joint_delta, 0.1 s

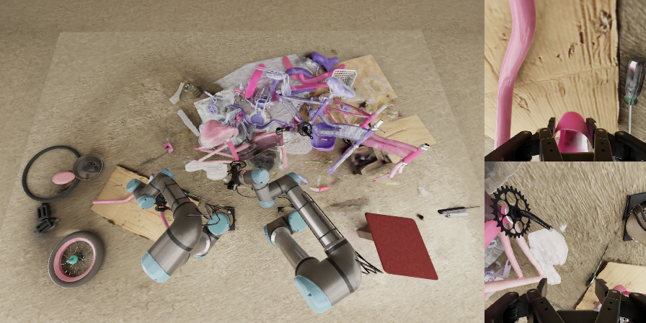R joints 116 -109 133 -137 -63 -46, 255 177 235, 12 56 -82, -98 21 0, 72. L joints 138 -82 120 -96 -90 179, 104 546 70, -36 -41 -84, 76 -66 -1, 47. Camera 94 113 1248, 25 -3 -97, -3 -100 2

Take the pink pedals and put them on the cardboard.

R500500500500500500501 L499521515465499499461
